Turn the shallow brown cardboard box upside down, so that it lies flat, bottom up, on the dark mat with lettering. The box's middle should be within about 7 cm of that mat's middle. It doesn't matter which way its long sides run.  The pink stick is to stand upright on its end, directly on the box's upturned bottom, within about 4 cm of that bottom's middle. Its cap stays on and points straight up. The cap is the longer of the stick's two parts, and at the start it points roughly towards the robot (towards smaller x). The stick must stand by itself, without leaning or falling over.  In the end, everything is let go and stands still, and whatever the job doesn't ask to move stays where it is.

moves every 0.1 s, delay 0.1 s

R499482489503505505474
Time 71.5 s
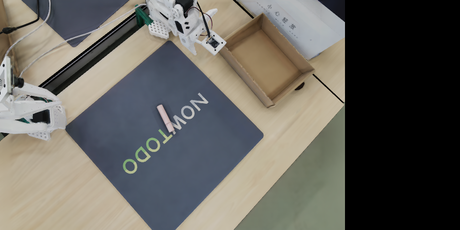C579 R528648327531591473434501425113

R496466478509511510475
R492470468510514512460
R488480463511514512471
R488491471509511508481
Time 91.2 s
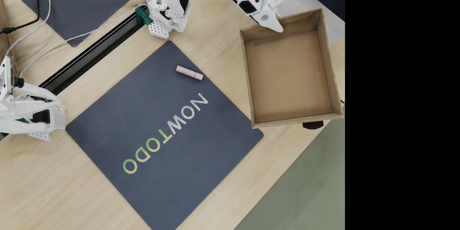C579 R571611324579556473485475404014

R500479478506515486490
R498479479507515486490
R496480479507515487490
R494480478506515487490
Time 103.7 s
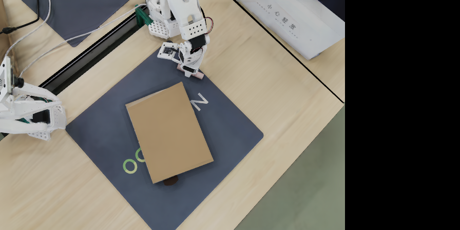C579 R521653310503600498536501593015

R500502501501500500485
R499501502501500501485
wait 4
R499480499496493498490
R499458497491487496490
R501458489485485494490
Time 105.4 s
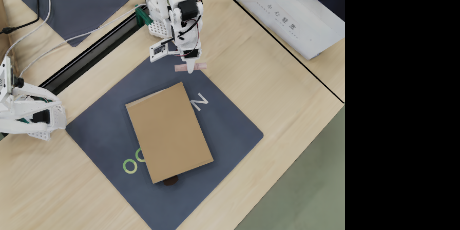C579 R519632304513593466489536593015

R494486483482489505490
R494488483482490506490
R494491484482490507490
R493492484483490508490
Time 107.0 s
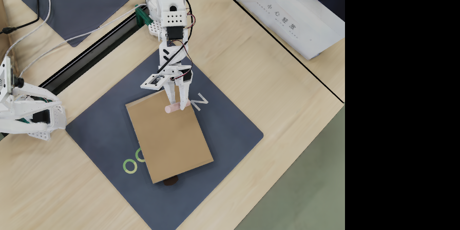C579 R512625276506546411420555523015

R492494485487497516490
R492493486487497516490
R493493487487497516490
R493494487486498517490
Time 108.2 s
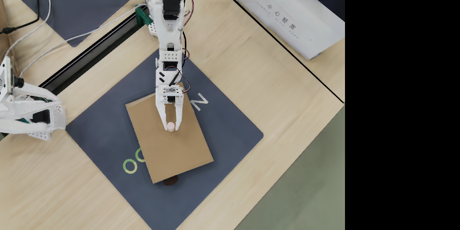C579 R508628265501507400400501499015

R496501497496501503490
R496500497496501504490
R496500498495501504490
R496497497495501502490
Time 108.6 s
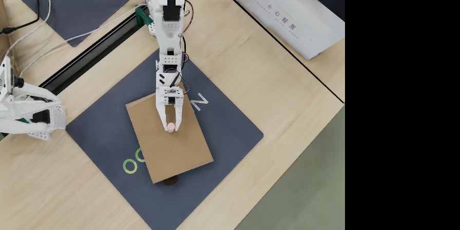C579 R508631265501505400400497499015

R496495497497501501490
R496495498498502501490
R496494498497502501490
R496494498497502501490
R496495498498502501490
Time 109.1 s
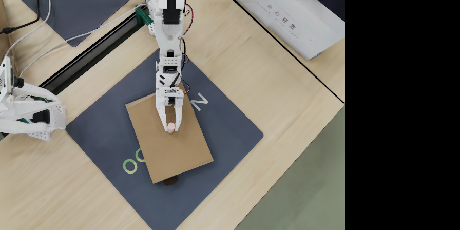C579 R508631265501504400400497499015

R497496498
R498497499
R499497499
R499498499
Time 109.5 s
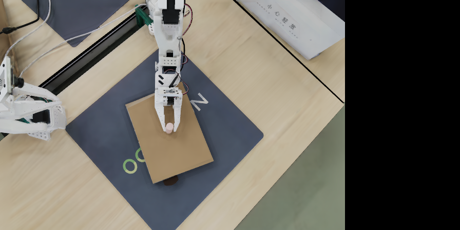C579 R507631265500503400400496500015

hold
hold
hold
hold
hold
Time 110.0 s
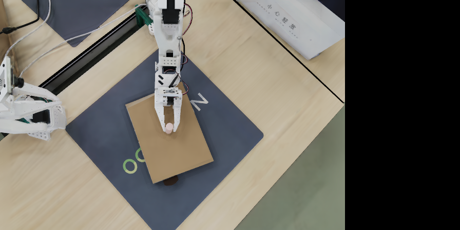C579 R507631265500502400400496500015

R500500500500500500516
R500500500500500500516
R500501500500500500513
hold
hold
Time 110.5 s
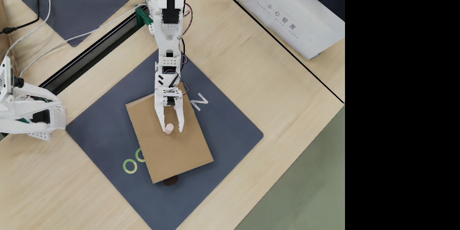C579 R507630264500502400400496500029

hold
hold
R499500501500500500516
R498500501500501500516
R497500507500501500510
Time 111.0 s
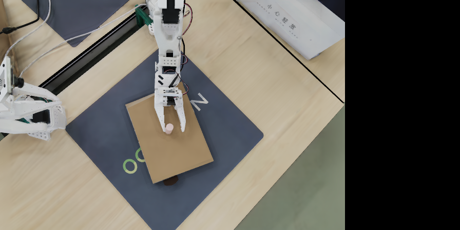C579 R507630264499501400400496501039

R496500513
R498497522504501500500
R499493526507501500500
R500494522507500500500
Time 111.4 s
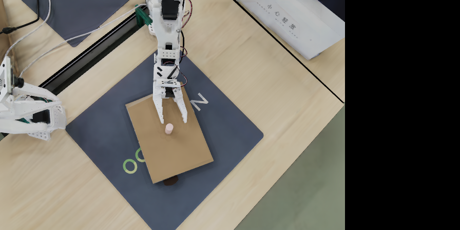C579 R506629271498504400400496502044

R500486523511500499500
R500476525515500499500
R501478519510500499500
R501489511504500500500
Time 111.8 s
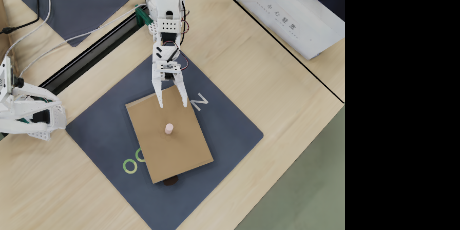C579 R505623279497520402400496502044

R501498504
R501502501
hold
hold
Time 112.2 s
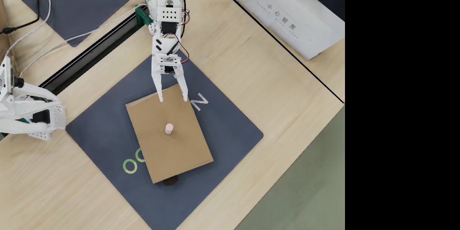C579 R505621281497521402400496502044

hold
hold
hold
hold
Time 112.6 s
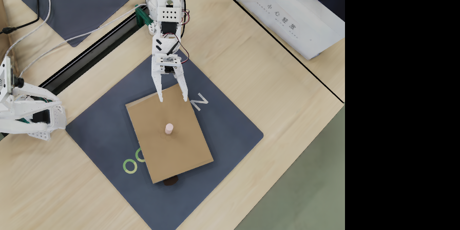C579 R505621281497521402400496502044

hold
hold
hold
hold
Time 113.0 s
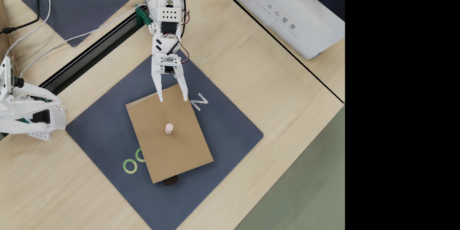C579 R505621281497521402400496502044

hold
hold
hold
hold
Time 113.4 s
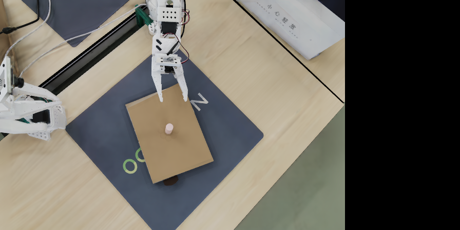C579 R505621281497521402400496502044

done
